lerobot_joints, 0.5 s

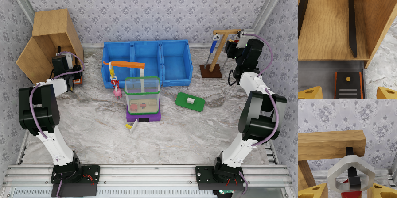R joints -14 102 70 19 -11 -2, 537 -397 250, 97 -3 -23, -3 -100 -1, 35. L joints 8 109 62 10 0 -1, 502 387 96, 79 13 -59, 17 -99 0, 48. Camera -153 -5 943, 49 0 -87, 0 -100 0
{"right_j1.pos": -13.7, "right_j2.pos": 101.6, "right_j3.pos": 70.0, "right_j4.pos": 18.5, "right_j5.pos": -11.2, "right_j6.pos": -2.0, "right_grip.pos": 38, "left_j1.pos": 8.2, "left_j2.pos": 108.6, "left_j3.pos": 61.9, "left_j4.pos": 10.4, "left_j5.pos": 0.3, "left_j6.pos": -0.6, "left_grip.pos": 51}

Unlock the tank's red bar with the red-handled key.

{"right_j1.pos": -13.7, "right_j2.pos": 101.6, "right_j3.pos": 70.4, "right_j4.pos": 18.3, "right_j5.pos": -10.9, "right_j6.pos": -1.9, "right_grip.pos": 0, "left_j1.pos": 8.2, "left_j2.pos": 108.6, "left_j3.pos": 61.9, "left_j4.pos": 10.4, "left_j5.pos": 0.3, "left_j6.pos": -0.6, "left_grip.pos": 52}
